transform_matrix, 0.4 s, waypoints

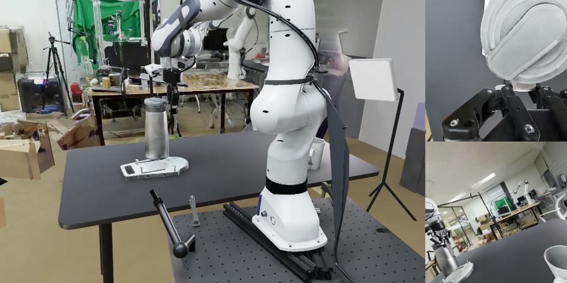R 510 257 259, 1 3 -100, 100 7 1, 29. Camera -774 403 587, 91 -22 -34, -23 -97 2
matrix: -0.069 0.998 0.006 0.510 0.997 0.069 0.028 0.257 0.027 0.008 -1.000 0.259; gripper: 0.029

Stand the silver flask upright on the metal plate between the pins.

matrix: 0.003 1.000 0.004 0.517 1.000 -0.003 -0.001 0.264 -0.001 0.004 -1.000 0.264; gripper: 0.000
